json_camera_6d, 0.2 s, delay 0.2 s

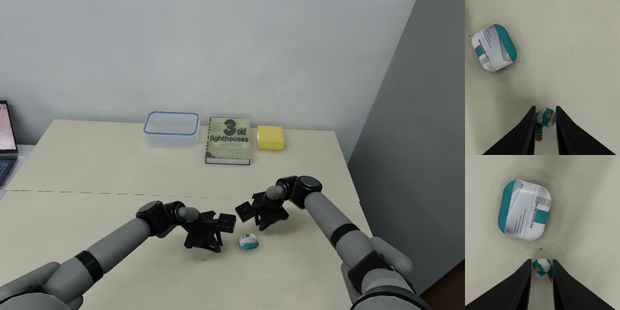R 85 209 956, -26 76 59, -47 -63 61, 19. L -41 252 881, 51 69 51, -22 68 -70, 18. Camera 849, 3 -72 -69
{"right": {"position": [0.085, 0.209, 0.956], "rotation": [-0.842, 0.125, -0.525, -0.475, -0.635, 0.610], "gripper": 0.019}, "left": {"position": [-0.041, 0.252, 0.881], "rotation": [0.830, -0.247, -0.501, -0.221, 0.678, -0.701], "gripper": 0.018}}

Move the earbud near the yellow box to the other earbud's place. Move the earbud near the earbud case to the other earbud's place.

{"right": {"position": [0.027, 0.233, 0.894], "rotation": [-0.852, 0.148, -0.502, -0.473, -0.627, 0.619], "gripper": 0.000}, "left": {"position": [-0.126, 0.212, 0.894], "rotation": [0.847, -0.458, -0.268, 0.152, 0.693, -0.704], "gripper": 0.000}}
